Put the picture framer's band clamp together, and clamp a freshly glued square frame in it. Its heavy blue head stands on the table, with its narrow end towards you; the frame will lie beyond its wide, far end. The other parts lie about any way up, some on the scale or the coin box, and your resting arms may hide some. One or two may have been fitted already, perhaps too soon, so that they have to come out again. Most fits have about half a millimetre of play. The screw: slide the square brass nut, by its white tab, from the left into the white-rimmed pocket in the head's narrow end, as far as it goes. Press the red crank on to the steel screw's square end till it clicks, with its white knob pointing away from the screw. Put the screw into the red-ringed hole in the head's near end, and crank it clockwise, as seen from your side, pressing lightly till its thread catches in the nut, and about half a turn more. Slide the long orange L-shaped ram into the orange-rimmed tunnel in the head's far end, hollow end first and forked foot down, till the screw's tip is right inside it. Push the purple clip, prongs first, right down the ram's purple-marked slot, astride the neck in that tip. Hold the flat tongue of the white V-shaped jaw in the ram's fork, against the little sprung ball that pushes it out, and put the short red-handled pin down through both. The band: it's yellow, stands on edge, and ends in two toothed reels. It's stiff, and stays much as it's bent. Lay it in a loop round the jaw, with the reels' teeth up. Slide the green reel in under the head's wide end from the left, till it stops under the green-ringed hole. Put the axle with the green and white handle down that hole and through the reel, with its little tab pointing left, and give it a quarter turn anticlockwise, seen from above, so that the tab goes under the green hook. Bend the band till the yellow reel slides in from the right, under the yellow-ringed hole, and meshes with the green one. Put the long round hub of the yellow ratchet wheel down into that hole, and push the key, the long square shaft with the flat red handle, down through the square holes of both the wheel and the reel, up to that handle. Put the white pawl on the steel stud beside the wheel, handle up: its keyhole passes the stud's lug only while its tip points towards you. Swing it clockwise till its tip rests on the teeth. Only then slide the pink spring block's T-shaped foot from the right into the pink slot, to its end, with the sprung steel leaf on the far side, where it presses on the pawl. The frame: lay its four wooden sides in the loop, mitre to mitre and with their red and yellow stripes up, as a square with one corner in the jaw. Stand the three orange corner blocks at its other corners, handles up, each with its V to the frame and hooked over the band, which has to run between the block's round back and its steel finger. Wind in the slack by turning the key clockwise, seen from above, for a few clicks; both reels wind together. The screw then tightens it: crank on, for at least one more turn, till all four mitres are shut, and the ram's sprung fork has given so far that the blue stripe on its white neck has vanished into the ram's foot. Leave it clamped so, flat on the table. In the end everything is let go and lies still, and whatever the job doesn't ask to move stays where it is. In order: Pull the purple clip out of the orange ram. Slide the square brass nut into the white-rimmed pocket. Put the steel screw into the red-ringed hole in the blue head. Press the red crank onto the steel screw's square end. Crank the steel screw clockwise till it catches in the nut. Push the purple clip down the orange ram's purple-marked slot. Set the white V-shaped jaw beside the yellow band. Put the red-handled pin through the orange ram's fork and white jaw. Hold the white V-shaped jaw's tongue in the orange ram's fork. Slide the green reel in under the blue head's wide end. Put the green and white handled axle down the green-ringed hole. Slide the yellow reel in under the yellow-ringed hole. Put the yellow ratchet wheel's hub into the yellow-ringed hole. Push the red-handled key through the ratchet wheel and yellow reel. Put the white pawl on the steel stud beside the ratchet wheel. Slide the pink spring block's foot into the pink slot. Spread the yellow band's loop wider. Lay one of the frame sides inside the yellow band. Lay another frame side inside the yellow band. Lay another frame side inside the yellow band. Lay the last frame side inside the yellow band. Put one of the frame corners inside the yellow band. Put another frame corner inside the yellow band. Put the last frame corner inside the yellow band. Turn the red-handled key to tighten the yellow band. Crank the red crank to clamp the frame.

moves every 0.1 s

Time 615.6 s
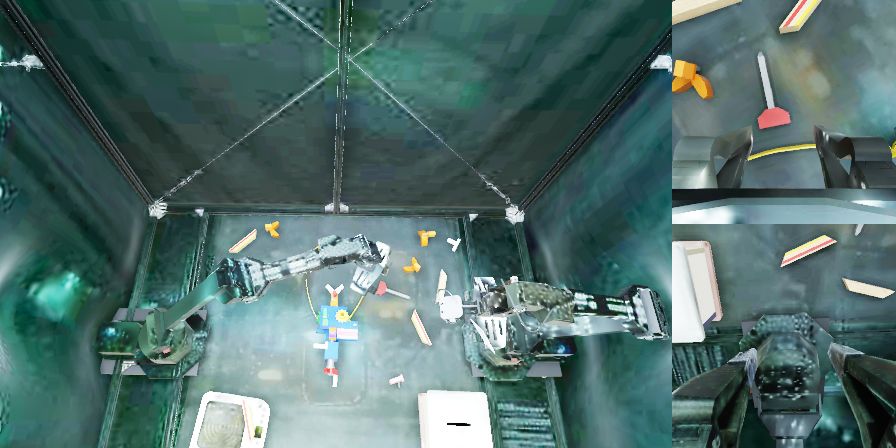C564 R585742306491600500501500600051 L537784342527596490445507417051

L481466478506519500500
L479467478505519500500
L479469480505518500500
L477470481505518501500
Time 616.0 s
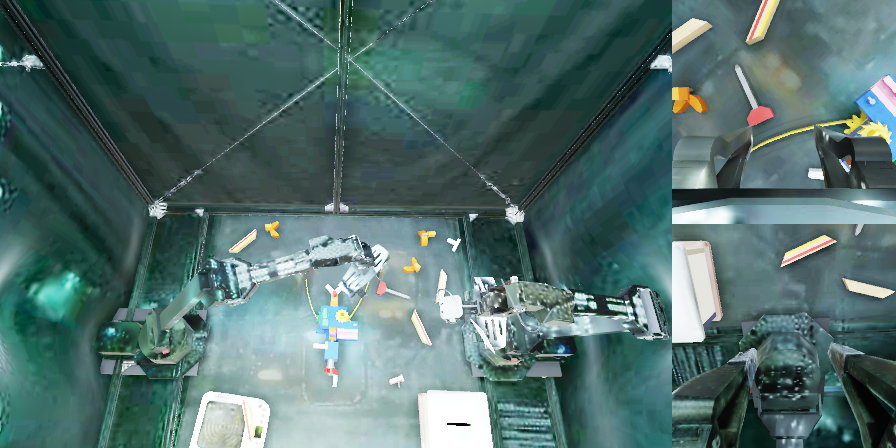C564 R585742306491600500501500600051 L532774337526596491430512430051

L476471480505519501500
L473472480506520501500
L471472480506520500500
L480481484504514500500
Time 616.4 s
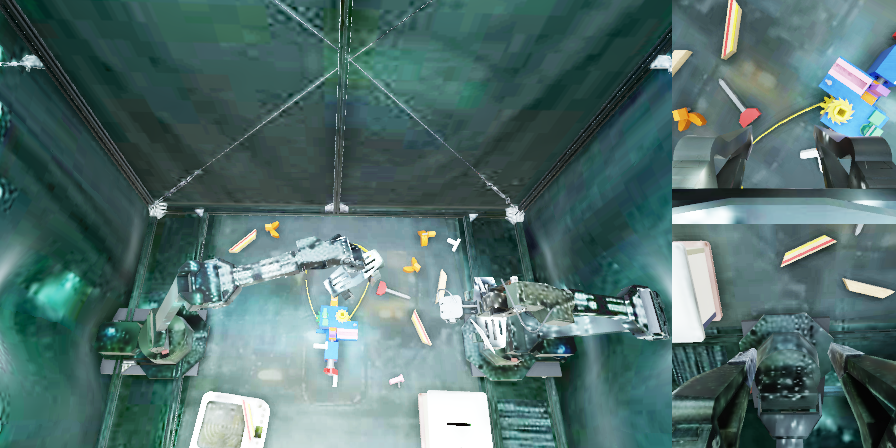C564 R585742306491600500501500600051 L523763331524597491414517451051

L478482485503514501500
L474482484504517501500
L479485486504514501500
R486501504500503497500 L477485485504514501500
